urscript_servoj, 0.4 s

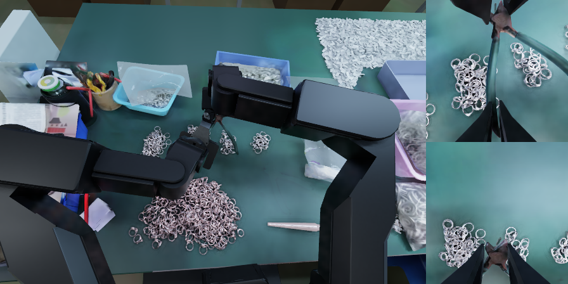R joints 70 169 -81 -82 -118 -75 74, 621 -34 86, 15 -1 -99, -10 -99 0, 26. L joints -74 -157 87 126 113 73 -42, 525 21 69, 56 -25 -79, -47 -88 -6, 7. Torso joints 240. Base. Camera 264 45 583, 46 -9 -88, -10 -99 6
servoj([1.2150, 2.9523, -1.4101, -1.4256, -2.0599, -1.3022, 1.2858]) # right
rq_move(189) # right
servoj([-1.2839, -2.7331, 1.5159, 2.2008, 1.9752, 1.2750, -0.7328]) # left
rq_move(236) # left
set_torso([0.240])
set_base([0.000, 0.000, 0.0000])

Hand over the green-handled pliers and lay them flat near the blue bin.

servoj([1.2150, 2.9523, -1.4101, -1.4255, -2.0599, -1.2993, 1.2884]) # right
rq_move(132) # right
servoj([-1.2850, -2.7282, 1.5149, 2.2005, 1.9738, 1.2670, -0.7329]) # left
rq_move(255) # left
